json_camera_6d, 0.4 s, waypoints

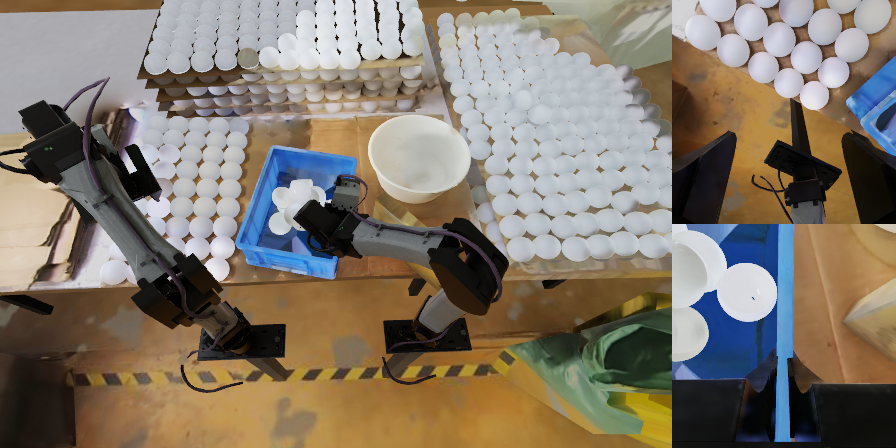R 17 -6 930, 14 -42 90, 98 17 -7, 7. L -412 -38 706, -24 10 97, 86 -45 26, 87. Camera 911, 1 -49 -87
{"right": {"position": [0.017, -0.006, 0.930], "rotation": [0.120, -0.891, -0.438, 0.983, 0.169, -0.074], "gripper": 0.007}, "left": {"position": [-0.412, -0.038, 0.706], "rotation": [-0.459, -0.888, -0.026, 0.855, -0.449, 0.259], "gripper": 0.087}}

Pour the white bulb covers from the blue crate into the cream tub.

{"right": {"position": [0.008, -0.017, 0.924], "rotation": [0.175, -0.867, -0.467, 0.979, 0.205, -0.014], "gripper": 0.000}, "left": {"position": [-0.412, -0.038, 0.706], "rotation": [-0.459, -0.888, -0.026, 0.855, -0.449, 0.259], "gripper": 0.087}}
